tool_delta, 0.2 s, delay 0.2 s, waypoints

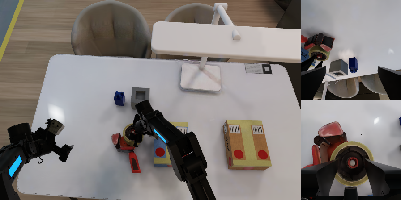R -91 1019 404, -47 87 12, 22 -1 98, 46. L -345 871 303, 31 82 48, -85 1 53, 83. Camera 1104, -1 87 49, 100 1 0

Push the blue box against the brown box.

R507501489500499499501 L500500500500500500501
